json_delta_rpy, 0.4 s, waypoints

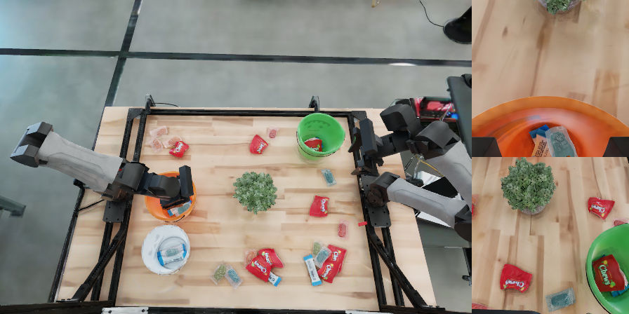R 65 -330 208, 2 67 -74, 100 -2 1, 74. L -32 231 75, 8 -53 -85, -98 -19 3, 33. Camera -305 24 1045, 41 1 -91, 2 -100 -1

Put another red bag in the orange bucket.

{"right": {"position": {"x": 0.1, "y": 0.1, "z": 0.1}}, "left": {"position": {"x": 8.4, "y": -16.2, "z": 69.9}, "rotation": {"roll": -3.3, "pitch": 2.0, "yaw": 4.5}, "grip": 0.47}}
